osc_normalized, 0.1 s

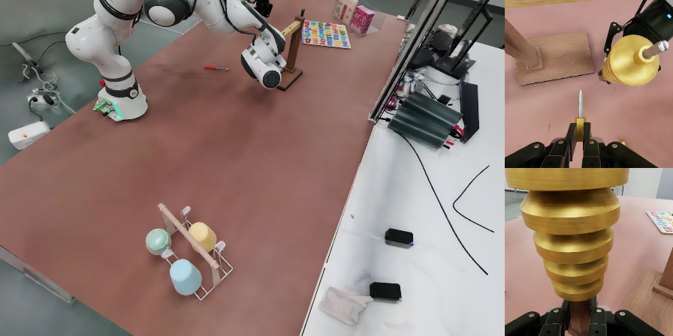R 402 -30 93, -45 80 -40, 87 50 2, 23. L 340 58 236, 17 -18 -97, -30 -95 12, 13. Camera 848 -1136 859, -22 56 -80, 89 45 7

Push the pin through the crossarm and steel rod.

[0.028, 0.042, -0.007, 0.001, 0.001, -0.027, 0.99, 0.062, -0.006, 0.044, -0.010, 0.007, 0.057, 0.99]
